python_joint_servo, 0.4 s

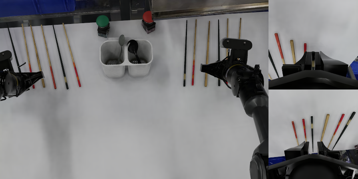R joints 1 118 -75 0 21 5, 495 -294 69, 54 0 -84, 7 100 4, 20. L joints -2 116 -75 2 38 -22, 438 304 46, 30 3 -95, -34 94 -8, 5. Camera 108 -30 1019, 31 0 -95, 1 -100 0
right.servo_j([0.014, 2.067, -1.315, 0.003, 0.364, 0.094])
right.gripper.move(0.020)
left.servo_j([-0.039, 2.029, -1.316, 0.043, 0.664, -0.385])
left.gripper.move(0.005)

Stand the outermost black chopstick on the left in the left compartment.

right.servo_j([-0.099, 2.207, -1.529, 0.004, 0.746, 0.047])
right.gripper.move(0.019)
left.servo_j([-0.076, 1.873, -1.470, -0.395, 0.885, -0.684])
left.gripper.move(0.000)
